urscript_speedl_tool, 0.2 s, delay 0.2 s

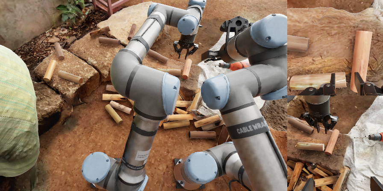R 295 524 472, 1 87 50, 100 -1 -1, 88. L 229 745 698, -3 99 -12, 98 0 -22, 34. Camera 964, 0 86 50, 100 0 0

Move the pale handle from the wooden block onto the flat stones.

speedl(in_tool([0.000, 0.000, 0.000, 0.00, 0.00, 0.00]), a=5) # right
rq_move(0) # right
speedl(in_tool([0.002, 0.006, 0.011, 0.01, 0.00, 0.01]), a=5) # left
rq_move(90) # left
